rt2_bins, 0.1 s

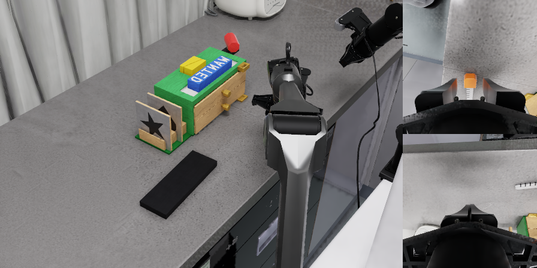R 247 -390 116, 56 -18 -81, 11 98 -15, 0. L 265 -141 52, 11 -43 -90, 96 28 -2, 42. Camera -188 752 806, 49 -60 -63, -78 -63 0

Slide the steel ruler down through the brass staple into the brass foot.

0 128 133 127 124 130 139 255 128 137 131 129 128 132 131
